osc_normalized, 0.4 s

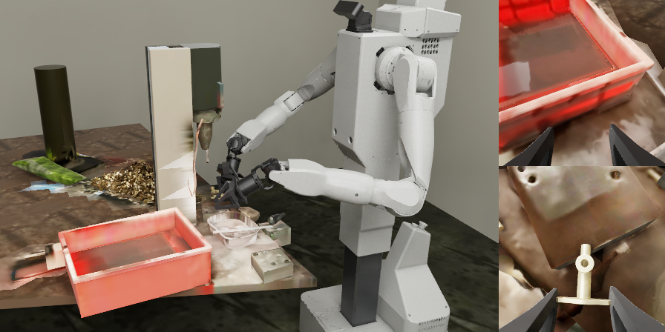R 548 -202 48, 37 43 -82, 77 -64 1, 43. L 693 199 199, 83 -22 -51, -26 -96 0, 45. Base. Head -6 56. Camera 1098 1686 888, -31 -89 -34, -95 33 0

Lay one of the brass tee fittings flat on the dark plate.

[0.095, 0.074, 0.000, -0.004, -0.024, 0.247, 1.00, -0.554, -0.319, -0.157, 0.048, 0.106, -0.169, -0.02, 0.000, 0.000, 0.000, 0.000, 0.000]
